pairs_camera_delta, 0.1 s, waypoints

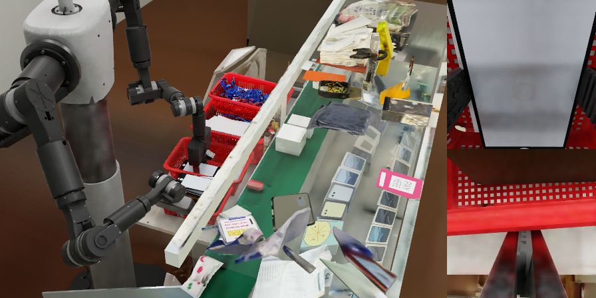R -143 217 1888, 19 45 87, 91 25 -32, 0. L -88 68 2112, 0 79 61, -32 58 -75, 71. Camera 1366, 0 -80 -60

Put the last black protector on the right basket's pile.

R: position x=+0 y=-2 z=+0 rotation rx=+0.4 ry=+0.1 rz=-0.2 | L: position x=+1 y=-57 z=-48 rotation rx=-0.3 ry=+0.2 rz=-0.2 grip=-3
